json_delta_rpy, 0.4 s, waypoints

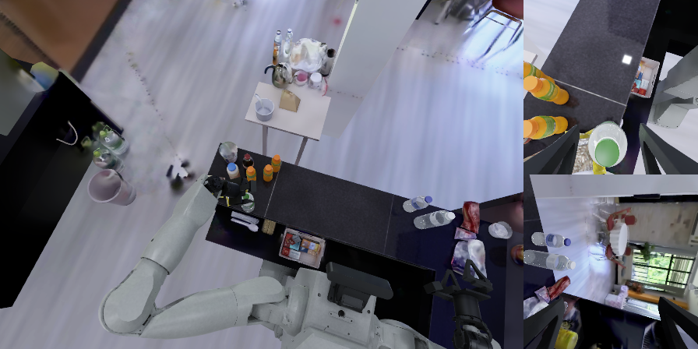R 274 -319 484, 94 0 -35, 35 0 94, 89. L 346 386 278, 21 -61 -76, -94 -33 0, 56. Camera 117 264 1340, 29 9 -95, 30 -95 0

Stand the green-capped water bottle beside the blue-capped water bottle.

{"left": {"position": {"x": -8.4, "y": 35.5, "z": 5.6}, "rotation": {"roll": 0.3, "pitch": -0.2, "yaw": 1.0}, "grip": 0.62}}
